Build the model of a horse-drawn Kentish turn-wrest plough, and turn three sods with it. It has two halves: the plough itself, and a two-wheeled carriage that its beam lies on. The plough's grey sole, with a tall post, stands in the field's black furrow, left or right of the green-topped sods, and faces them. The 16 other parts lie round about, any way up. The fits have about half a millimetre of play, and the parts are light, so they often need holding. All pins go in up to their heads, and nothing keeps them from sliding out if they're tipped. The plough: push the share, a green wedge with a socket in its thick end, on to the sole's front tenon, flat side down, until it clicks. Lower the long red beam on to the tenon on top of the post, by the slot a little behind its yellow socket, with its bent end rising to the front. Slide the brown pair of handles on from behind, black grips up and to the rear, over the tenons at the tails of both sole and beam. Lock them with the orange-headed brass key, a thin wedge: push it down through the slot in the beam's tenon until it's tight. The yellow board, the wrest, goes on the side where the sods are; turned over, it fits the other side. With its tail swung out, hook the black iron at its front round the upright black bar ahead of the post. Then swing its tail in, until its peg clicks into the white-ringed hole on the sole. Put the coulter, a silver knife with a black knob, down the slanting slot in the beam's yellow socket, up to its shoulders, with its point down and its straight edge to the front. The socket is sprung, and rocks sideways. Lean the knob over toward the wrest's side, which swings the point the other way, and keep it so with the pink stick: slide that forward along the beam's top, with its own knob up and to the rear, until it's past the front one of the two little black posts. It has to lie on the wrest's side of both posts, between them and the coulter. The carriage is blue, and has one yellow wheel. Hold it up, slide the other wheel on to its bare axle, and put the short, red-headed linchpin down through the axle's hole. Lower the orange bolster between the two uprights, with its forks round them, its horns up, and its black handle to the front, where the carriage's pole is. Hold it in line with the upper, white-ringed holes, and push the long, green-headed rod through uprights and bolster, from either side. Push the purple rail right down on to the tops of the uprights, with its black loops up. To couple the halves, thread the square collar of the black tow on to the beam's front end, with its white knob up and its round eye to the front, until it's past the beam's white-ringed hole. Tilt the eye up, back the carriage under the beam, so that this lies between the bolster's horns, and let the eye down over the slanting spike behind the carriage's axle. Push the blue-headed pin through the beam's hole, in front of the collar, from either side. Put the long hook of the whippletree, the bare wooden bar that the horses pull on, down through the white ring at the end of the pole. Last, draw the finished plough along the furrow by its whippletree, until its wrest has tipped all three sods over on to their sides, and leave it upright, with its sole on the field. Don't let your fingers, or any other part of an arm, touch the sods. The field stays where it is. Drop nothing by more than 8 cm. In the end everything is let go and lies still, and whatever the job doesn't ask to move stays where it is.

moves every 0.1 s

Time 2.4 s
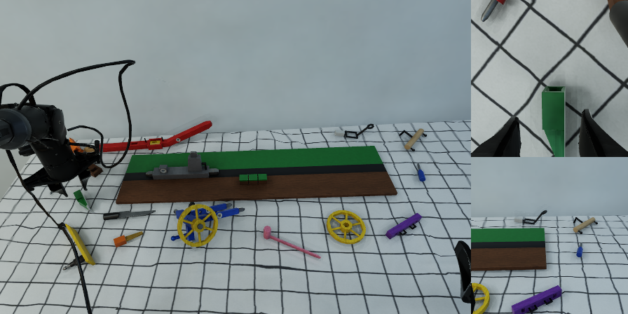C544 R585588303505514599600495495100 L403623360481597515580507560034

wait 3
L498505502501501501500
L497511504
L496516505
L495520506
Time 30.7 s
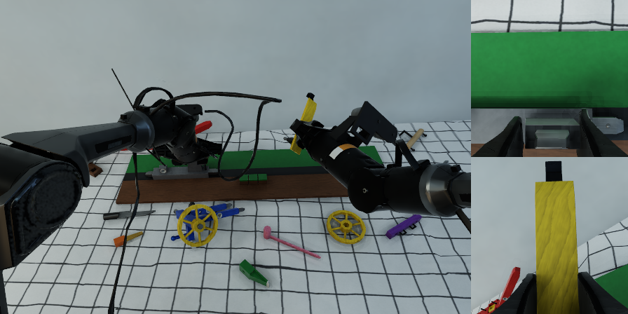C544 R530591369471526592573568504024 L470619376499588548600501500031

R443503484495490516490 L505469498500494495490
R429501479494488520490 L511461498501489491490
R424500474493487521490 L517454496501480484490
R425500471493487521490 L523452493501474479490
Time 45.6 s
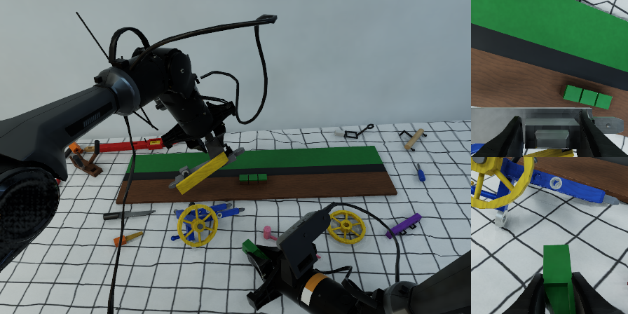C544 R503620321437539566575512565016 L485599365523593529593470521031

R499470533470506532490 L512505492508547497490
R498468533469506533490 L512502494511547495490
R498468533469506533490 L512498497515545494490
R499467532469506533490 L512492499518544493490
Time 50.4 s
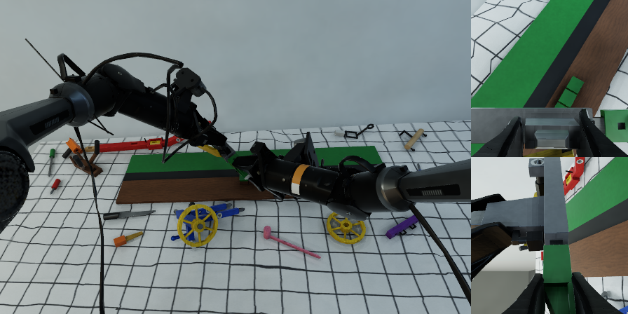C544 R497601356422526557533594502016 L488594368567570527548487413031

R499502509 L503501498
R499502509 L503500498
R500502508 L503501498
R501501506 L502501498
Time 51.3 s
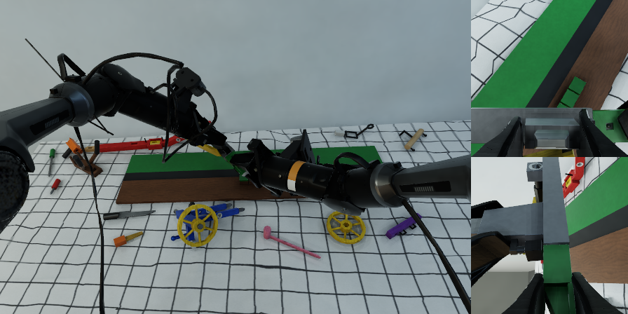C544 R496602358422526557533594502016 L488594369566570527548488413031

R502501503 L503500497
R502501503 L503500497
R502501503 L503500497
R502501503 L502500497
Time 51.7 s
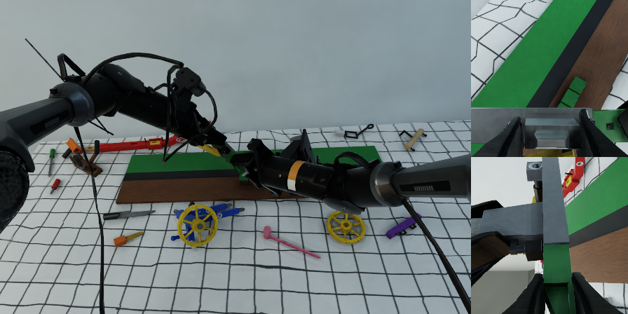C544 R496602359422526557533594502016 L488594369566570528549488413031

R502501502500501500514 L502500497
R502501502500501500512 L503500497
R502501502500501500508 L502500497
L495500505
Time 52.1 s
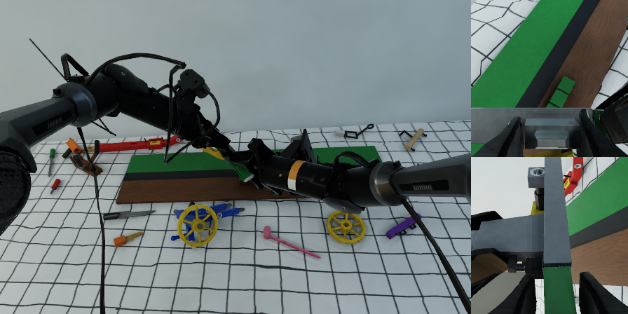C544 R496602359422527557533594501026 L490595367567570524546486412031

L496500505
L496500505
L496500505
L496499504
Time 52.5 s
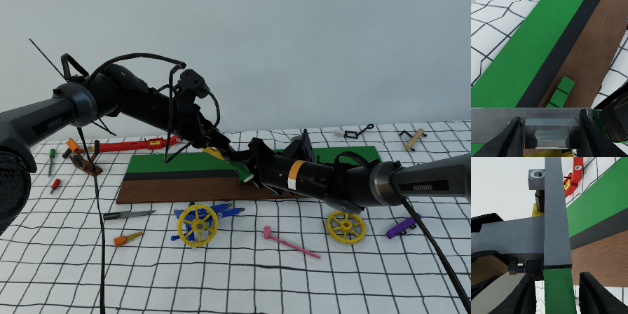C544 R497602360423526558533594501026 L490595367567570524546486412031

L496500504
L497500503
L497500503
L498500502
L498499502
L499500502
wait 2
R511497494 L494505504498489503490
R522493488500501500500 L489511507496479505490
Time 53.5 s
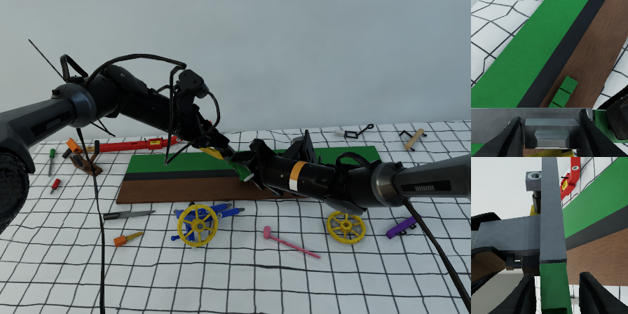C544 R499603359423527558534594500026 L488595368565571527551485415031

R532480490506504495500 L481517513494467508490
R535467495513506491500 L477522515493462511490
R543453501521509482500 L474523517493458512490
R550440505526512477500 L470526519494457514490
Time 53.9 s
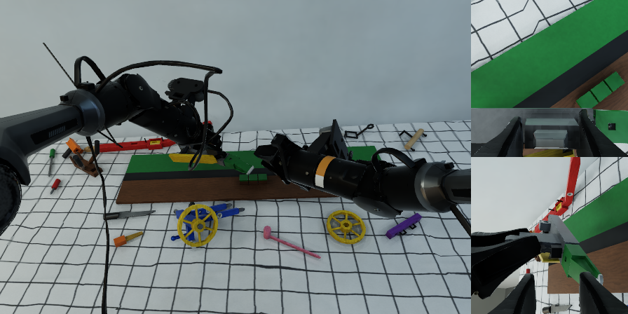C544 R509596357430529565544590507026 L484600370546579541579484441031

R558437500526513472500 L468526520494457514490
R563445493523514469500 L471525520494458513490
R566454482518513467500 L477528518496466511490
R566459474515512466500 L481530515497474511490
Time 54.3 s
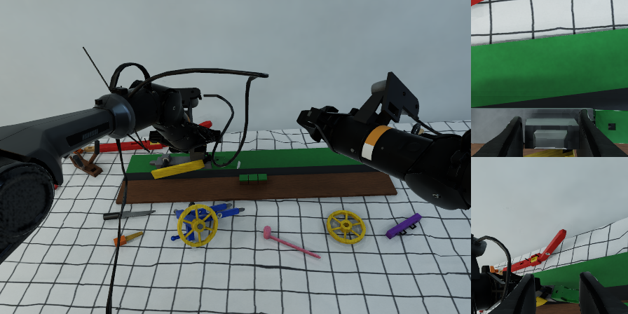C544 R531572354451528583575562523026 L473610375509588547599495491031

R564466462511509466500 L489529510499486508490
R561472453508506466500 L495527507500494506490
R554482445505502467500 L498517505502500505490
R548489440503498467500 L500509504502502504490
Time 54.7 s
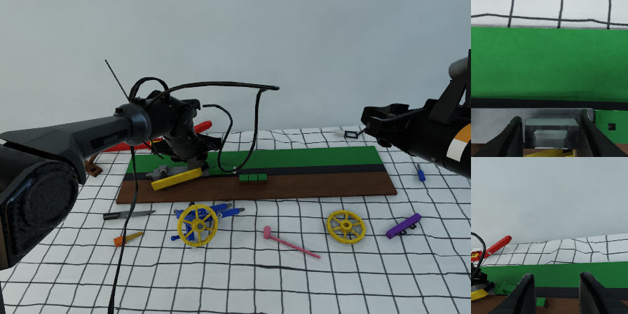C544 R550561338468533589593527524026 L471617376501589545600498502031

R536497442501494472500 L500505504502503504490
R527502446500492476500 L500504504502503504490
R517505457499493482500 L500504504502504504490
R511506466499494486500 L500504504502504504490
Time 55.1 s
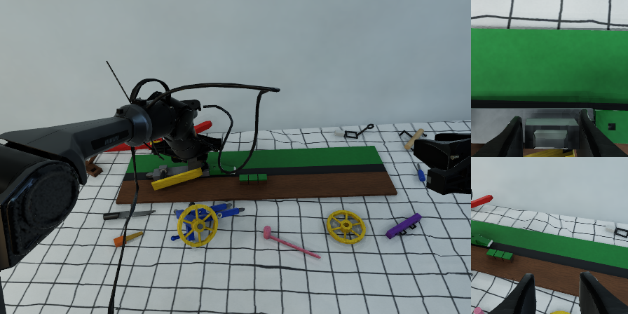C544 R559560321470540586595502532026 L471617376501589546600498501031

R506505481499496492500 L500503503502503504490
R503503491500498496500 L500503502501502503490
R501501497
hold
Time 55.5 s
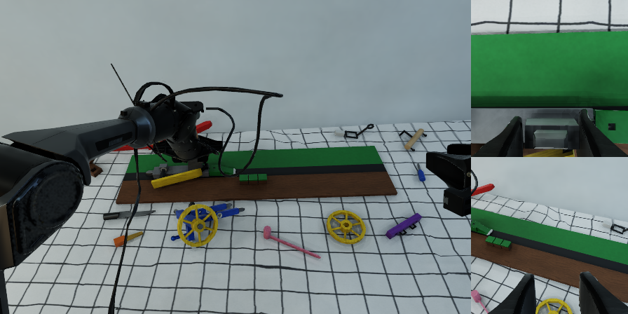C544 R560560317469541586594498535026 L471618377499588547600502499031

hold
hold
hold
L500503501
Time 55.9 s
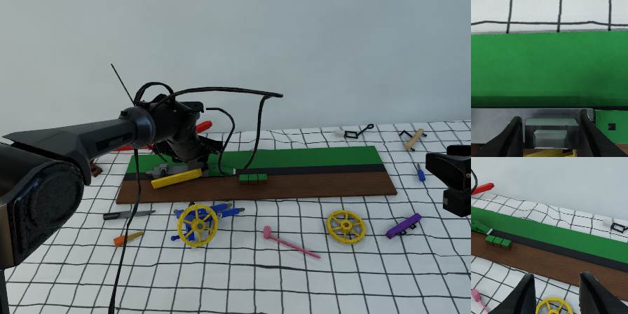C544 R560560317469541586594498534026 L471618377499588547600502499031

L500507501501499501490
L500506501
L500504500
L499503500
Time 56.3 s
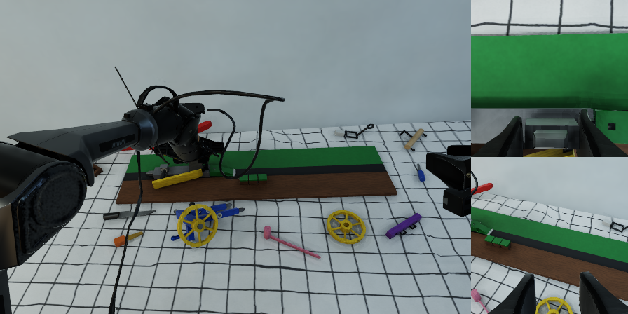C544 R560560318470541586594498534026 L471619377498588548600503499031

L499502499
L499502499
L499502499
L499502499
L500502499
L499502499499500500514
L499502499499500500512
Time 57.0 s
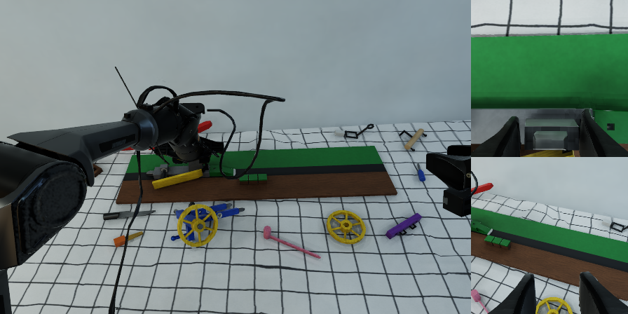C544 R560560318470541586594498534026 L471619378498587548600502499038

L499502499499500500507
L498502498
L498502498
L498502498
L499502498
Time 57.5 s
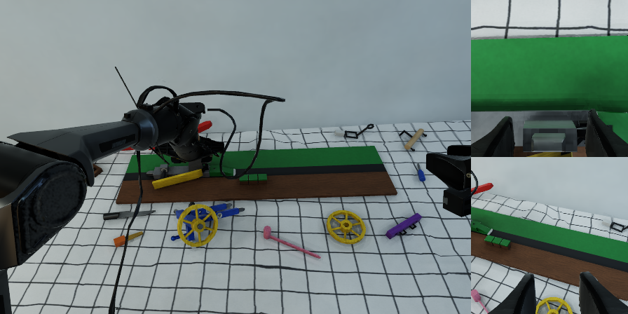C544 R560560318470541586594498534026 L471619378499587549600502499041

L499502498
L499502499
L499502499
hold
hold
